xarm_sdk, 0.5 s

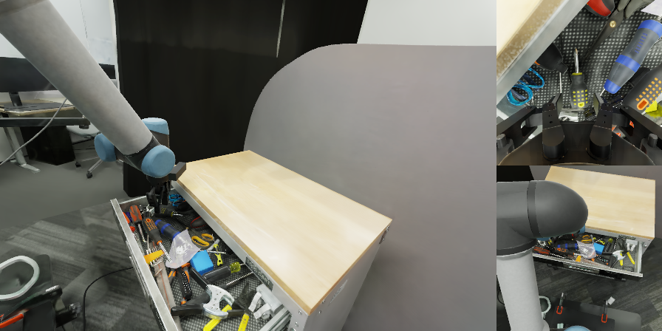R 503 281 -71, -1 0 -100, -69 -72 1, 46. Camera 316 -367 383, 61 68 -40, 77 -63 9
arm.set_servo_cartesian([502.8, 281.5, -71.1, 179.6, 0.2, -44.0])
arm.set_gripper_position(458)

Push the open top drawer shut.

arm.set_servo_cartesian([497.3, 281.2, -37.9, 179.9, 0.0, -25.4])
arm.set_gripper_position(0)
